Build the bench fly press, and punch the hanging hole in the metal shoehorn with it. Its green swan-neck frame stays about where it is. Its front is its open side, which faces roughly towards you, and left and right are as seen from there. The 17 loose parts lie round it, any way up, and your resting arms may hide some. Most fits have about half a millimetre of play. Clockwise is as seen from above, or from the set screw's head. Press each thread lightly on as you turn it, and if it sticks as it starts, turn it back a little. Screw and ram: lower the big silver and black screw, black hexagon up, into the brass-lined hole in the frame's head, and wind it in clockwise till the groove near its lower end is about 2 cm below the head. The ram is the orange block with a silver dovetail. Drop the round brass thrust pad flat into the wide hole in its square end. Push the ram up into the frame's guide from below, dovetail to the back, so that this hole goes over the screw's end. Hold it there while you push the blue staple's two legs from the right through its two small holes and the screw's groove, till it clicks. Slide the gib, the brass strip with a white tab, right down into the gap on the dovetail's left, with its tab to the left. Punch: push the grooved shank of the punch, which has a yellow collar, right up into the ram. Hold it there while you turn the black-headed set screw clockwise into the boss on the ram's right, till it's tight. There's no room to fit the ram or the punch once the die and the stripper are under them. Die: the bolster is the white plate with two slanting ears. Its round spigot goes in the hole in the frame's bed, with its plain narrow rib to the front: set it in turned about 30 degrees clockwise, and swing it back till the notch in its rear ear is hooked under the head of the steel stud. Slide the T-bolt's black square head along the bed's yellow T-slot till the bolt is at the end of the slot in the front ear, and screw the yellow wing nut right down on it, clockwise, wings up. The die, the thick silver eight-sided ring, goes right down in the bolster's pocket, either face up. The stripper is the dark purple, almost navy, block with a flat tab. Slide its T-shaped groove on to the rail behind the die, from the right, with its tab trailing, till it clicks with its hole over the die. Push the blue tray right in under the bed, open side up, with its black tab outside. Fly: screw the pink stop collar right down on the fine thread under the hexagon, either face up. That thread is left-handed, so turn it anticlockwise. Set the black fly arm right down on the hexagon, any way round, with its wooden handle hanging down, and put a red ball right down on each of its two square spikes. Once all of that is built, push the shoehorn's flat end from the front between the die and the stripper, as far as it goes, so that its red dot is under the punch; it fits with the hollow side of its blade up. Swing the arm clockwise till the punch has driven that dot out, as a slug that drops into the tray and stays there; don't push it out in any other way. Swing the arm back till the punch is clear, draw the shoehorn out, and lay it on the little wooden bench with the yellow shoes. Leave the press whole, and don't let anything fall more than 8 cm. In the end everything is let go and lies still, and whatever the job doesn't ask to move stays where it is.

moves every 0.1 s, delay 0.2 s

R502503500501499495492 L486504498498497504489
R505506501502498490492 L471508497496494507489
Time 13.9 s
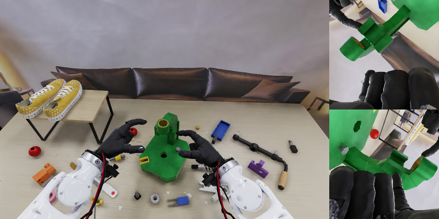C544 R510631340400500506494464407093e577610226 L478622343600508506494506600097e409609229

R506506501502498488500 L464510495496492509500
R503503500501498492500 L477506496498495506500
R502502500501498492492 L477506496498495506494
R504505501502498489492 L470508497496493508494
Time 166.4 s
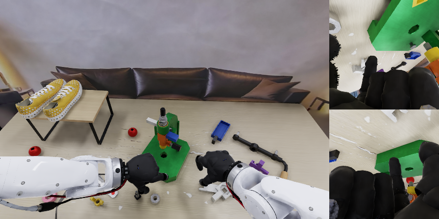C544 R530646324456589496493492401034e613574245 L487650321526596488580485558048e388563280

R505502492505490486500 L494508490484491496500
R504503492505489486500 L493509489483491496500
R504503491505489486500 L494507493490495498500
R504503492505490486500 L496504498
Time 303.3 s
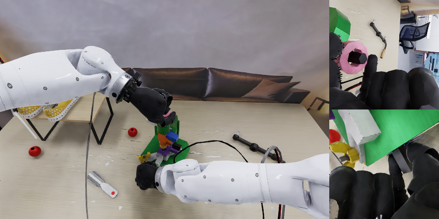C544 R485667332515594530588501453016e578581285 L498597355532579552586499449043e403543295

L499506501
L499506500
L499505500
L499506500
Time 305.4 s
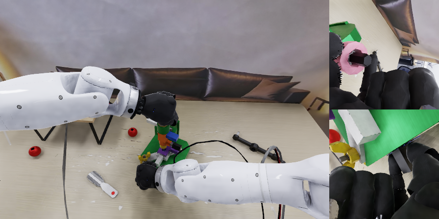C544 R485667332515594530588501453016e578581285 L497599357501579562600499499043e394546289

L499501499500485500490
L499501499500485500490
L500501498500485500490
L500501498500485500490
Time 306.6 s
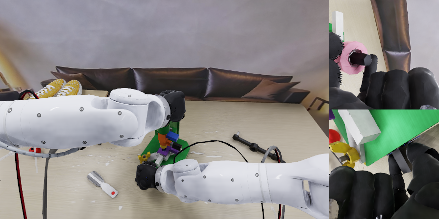C544 R485667332515594530588501453016e578581285 L495599356462579549579499562043e404553295

L500501499500485499490
L500502499499485499490
L500502499499485500490
L500502499499484500490
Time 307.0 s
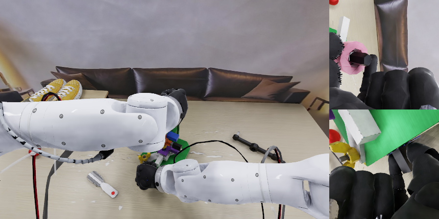C544 R485667332515594530588501453016e578581285 L494599356453578540563498578043e412555298

L501502500500491500490
hold
hold
hold
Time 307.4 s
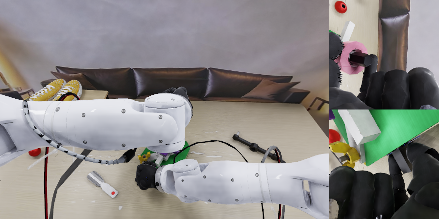C544 R485667332515594530588501453016e578581285 L495599355447578532550499587043e420557300

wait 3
R500500500500500500513 L499500500499500500516
R500500500500500500513 L499500500499500500516
R500500500500500500506 L500500500500500500513
hold
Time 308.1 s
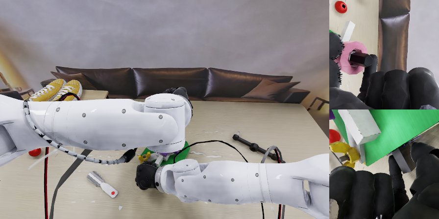C544 R485667332515594530588501453025e578581285 L495599355447579531549499587046e420557300

hold
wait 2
R498489496 L499496500499506500500
R496478492 L499491500498513500500
R504471491500504502500 L497486502500516499500
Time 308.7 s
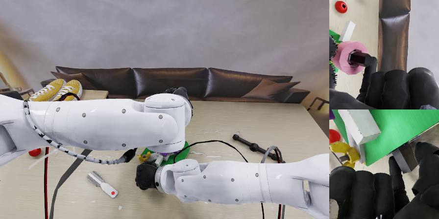C544 R485666331515594530588501453028e579581285 L495599355447579532551499586052e419556300

R514472491499508504500 L498485502501516499500
R526481493499511505500 L498491502500514500500
R532488495499513505500 L499495502500512500500
R531495495498512504500 L498498501501510500500
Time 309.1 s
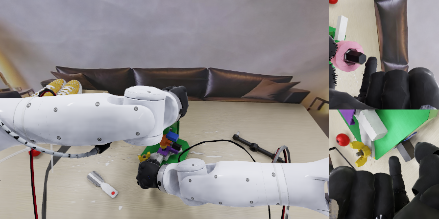C544 R487658328515595528585502448028e584578283 L495596355455579541567500574052e410554298

R529495495499511505500 L498499501501510500500
R532494496499513505500 L499499501500512500500
R531495496498512504500 L498498501500510500500
R530495497499511504500 L497499501500510500500
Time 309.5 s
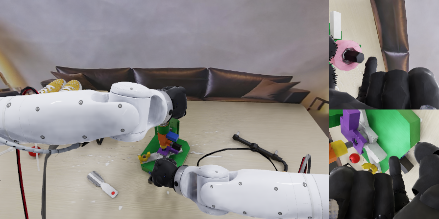C544 R500654327513596525575507434028e595576276 L496595356463579548579500561052e404552295

R533495499499513505500 L499499501500512501500
R530497499498512505500 L497499502500509501500
R529496501499512505500 L497498502500509500500
R532496502499513505500 L498499502500511500500
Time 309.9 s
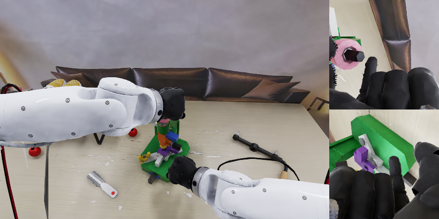C544 R515652326511597520559510420028e604573267 L496595356472579554589500545052e399550292

R530497502499511504500 L497499503501510500500
R531497504499511504500 L497499503501510500500
R533497505499513505500 L497500502500511500500
R531498505499512504500 L497500502500509501500
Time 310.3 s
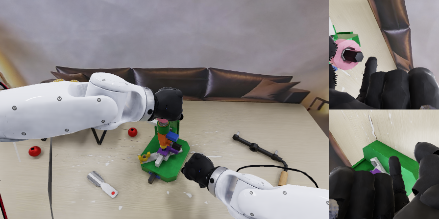C544 R527650327508598517544512411028e610570260 L496595356482579559595499530052e396549290

R530498505499512504500 L497499503500509501500
R533498507499513505500 L499499502500511500500
R531499508500511504500 L497499503500509500500
R532500510500512503500 L497499502500509500500
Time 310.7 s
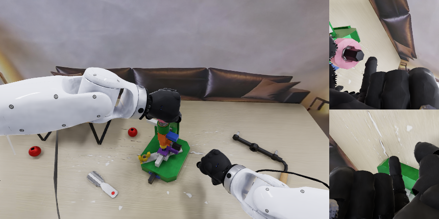C544 R539649329504599514528513405028e613567255 L497595355490579560599500516052e394547289

R534500511499513504500 L498499503500511500500
R533500512499512504500 L497499503500510500500
R533500513500512504500 L497499503500509500500
R534500514500513504500 L499499502500510500500
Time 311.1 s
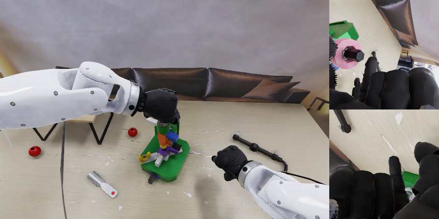C544 R553649332499599512508512401028e615563250 L497595355502579561600500498052e393546288

R534501513499512503500 L500499503501510500500
R533501514499512503500 L500499502501510500500
R534501516499512504500 L500499501500511501500
R534501516500512504500 L500498502500510501500
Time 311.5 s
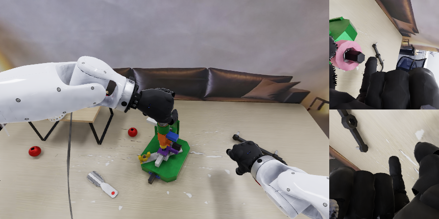C544 R566650337495599511490510401028e616562248 L497595356511579560598500482052e394545289

R534502517500512503500 L500499503500510500500
R533503518499512503500 L500501502500510500500
R532503520500512504500 L499502502500510500500
R519500514501507503500e498507500 L500501502500506500500
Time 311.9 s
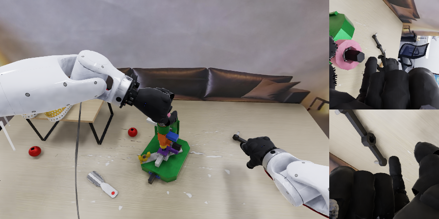C544 R579651343491599510472507404028e616562248 L497595355520579557594500467052e397544291

R520501513500507502500e498508501 L499502503501505500500
R525504516499510504500 L500503500501509500500
R531504519499512503500 L500505501500509500500
R521502514500508502500 L500503502500506500500
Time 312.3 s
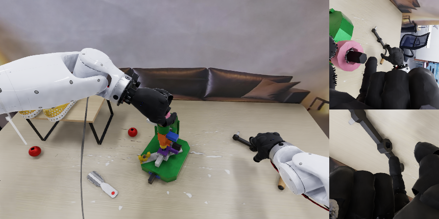C544 R588651349487599511460505409028e616564249 L497596355527579555590500456052e400543293

R516501512500506502500 L500503501
R516502511500506502500 L500503501
R516501511500506502500 L500503500
R512501509500505502500 L500502500
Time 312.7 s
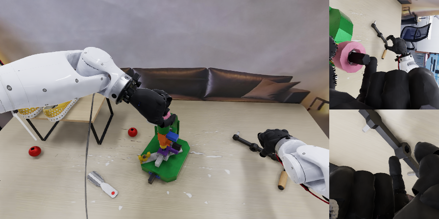C544 R597653355485598512449502414028e614566251 L497598356531579553586500449052e402544294

R510500508500504501500 L500502500
R508500506
R506500505500502501500
R506501505500503501500 L500501501
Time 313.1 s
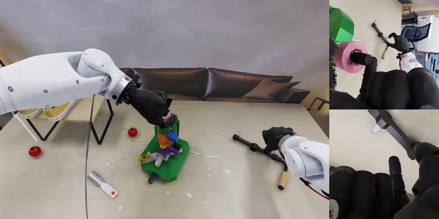C544 R602653358484598512444501417028e613567253 L497599356531579553586500449052e402544294

R506501506500503501500 L500502501
R506500505500503501500
R504499504
R502499502
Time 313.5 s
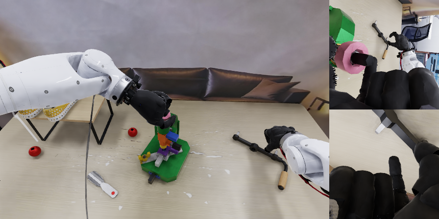C544 R605654359483598512441500419028e613568254 L497599356531579553586500449052e402544294

hold
L500500500500500500460
L500500500500500500460
L500500500500500500460
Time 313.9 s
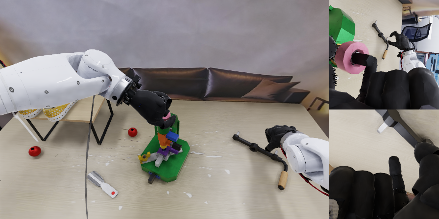C544 R605653360483598513440500420028e613568254 L497599356531579553586500449048e402544294

L500500500500500500460
L500500500500500500460
hold
hold
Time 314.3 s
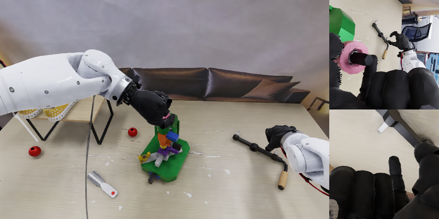C544 R605653360483598513440500420028e613568254 L497599356531579553586500449044e402544294

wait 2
L500500500500493500490
L500500500500487500490
L499500499500485500490
L499500499500485500490
L498500499500485500490
L498500499500485500490
